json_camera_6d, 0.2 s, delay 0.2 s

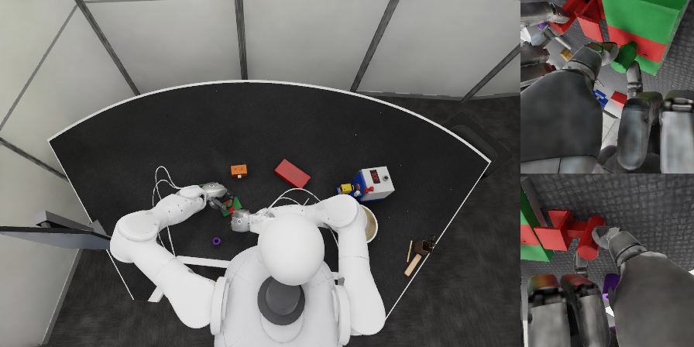R -97 234 1263, -10 10 99, 95 31 7, 19, tips -49 -83 194, -47 -110 194, -28 -79 95, -8 -80 88, 11 -86 81. L -142 150 1283, 43 62 66, 34 -79 52, 16, tips -46 87 188, -46 113 190, -26 85 90, -5 87 85, 13 92 75. Camera 1293, 0 -40 -92
{"right": {"position": [-0.097, 0.234, 1.263], "rotation": [0.295, -0.947, 0.123, 0.950, 0.305, 0.068], "gripper": 0.019, "thumb": [-0.049, -0.083, 0.194], "index": [-0.047, -0.110, 0.194], "middle": [-0.028, -0.079, 0.095], "ring": [-0.008, -0.080, 0.088], "little": [0.011, -0.086, 0.081]}, "left": {"position": [-0.142, 0.150, 1.283], "rotation": [-0.836, 0.001, 0.549, 0.339, -0.785, 0.518], "gripper": 0.016, "thumb": [-0.046, 0.087, 0.188], "index": [-0.046, 0.113, 0.190], "middle": [-0.026, 0.085, 0.090], "ring": [-0.005, 0.087, 0.085], "little": [0.013, 0.092, 0.075]}}

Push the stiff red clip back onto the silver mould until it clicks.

{"right": {"position": [-0.103, 0.223, 1.267], "rotation": [0.295, -0.948, 0.120, 0.950, 0.304, 0.067], "gripper": 0.001, "thumb": [-0.049, -0.083, 0.194], "index": [-0.047, -0.110, 0.194], "middle": [-0.028, -0.079, 0.095], "ring": [-0.008, -0.080, 0.088], "little": [0.011, -0.086, 0.081]}, "left": {"position": [-0.142, 0.150, 1.283], "rotation": [-0.836, 0.001, 0.548, 0.340, -0.784, 0.519], "gripper": 0.000, "thumb": [-0.046, 0.086, 0.188], "index": [-0.046, 0.113, 0.190], "middle": [-0.026, 0.085, 0.090], "ring": [-0.005, 0.087, 0.085], "little": [0.013, 0.092, 0.075]}}
